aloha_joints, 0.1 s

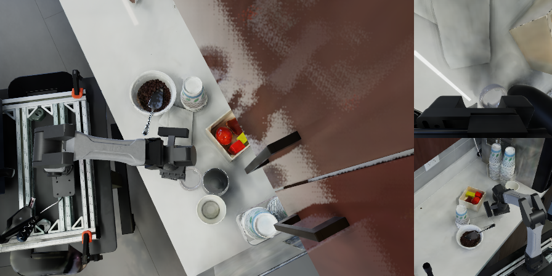R joints -6 107 70 -37 1 -83, 378 -90 29, 25 -5 -97, 94 -22 26, 25. Camera 444 -199 1246, 3 19 -98, 99 -12 1
[-0.112, 1.871, 1.213, -0.654, 0.024, -1.453, 0.34]

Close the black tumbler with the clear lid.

[-0.096, 1.895, 1.204, -0.651, 0.025, -1.445, 0.32]
